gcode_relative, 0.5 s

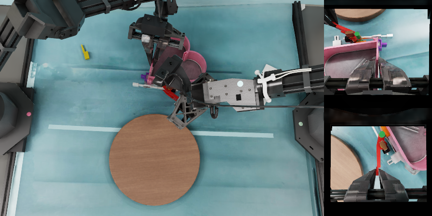R 48 -51 50, 18 18 -97, 81 -58 4, 5. L 167 39 55, -70 13 -71, 20 98 -1, 3. Camera -184 37 815, 27 -3 -96, 2 -100 4

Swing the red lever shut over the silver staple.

T1 G91 G1 X12.1 Y-9.3 Z-0.2 A1.1 B-1.1 C10.8 S0.0
T2 G91 G1 X0.0 Y0.0 Z0.0 A0.0 B0.0 C0.0 S0.0
